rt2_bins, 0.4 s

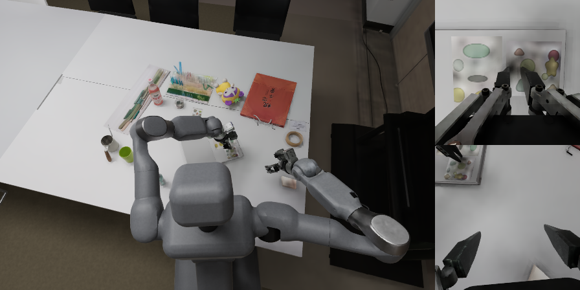R 352 -329 115, 47 24 -85, 46 -89 0, 87. L 500 -113 30, 9 -33 -94, -96 -28 0, 17. Camera -139 -43 1278, 47 0 -88, -3 -100 -2

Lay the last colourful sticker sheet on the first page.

0 128 128 128 128 128 128 0 128 128 139 128 128 128 201
